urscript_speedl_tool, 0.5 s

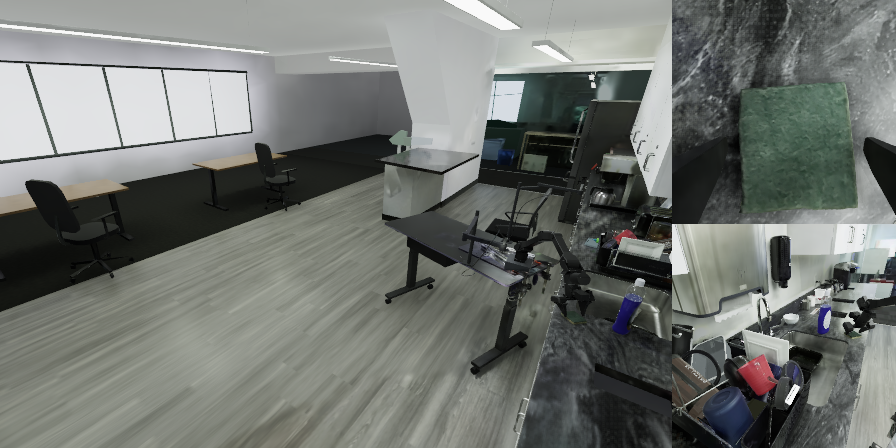R 1155 1011 1311, 3 88 -47, -100 0 -8, 86. Camera 1180, 0 38 92, 100 0 0

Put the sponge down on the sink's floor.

speedl(in_tool([-0.007, 0.000, 0.013, 0.00, 0.00, 0.00]), a=5)
rq_move(0)
